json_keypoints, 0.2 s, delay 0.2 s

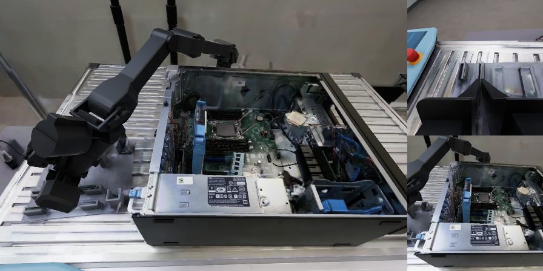R 665 -42 41, 63 -40 -66, -66 -73 -19, 1. Camera 668 330 471, -57 -34 -75, -56 82 6
{"arm": {"points": [589.4, 6.2, 120.0, 672.5, -34.5, 42.9, 658.4, -50.1, 38.9]}}

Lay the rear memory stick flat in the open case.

{"arm": {"points": [588.0, 6.8, 133.8, 671.9, -34.3, 57.9, 658.9, -49.0, 54.1]}}
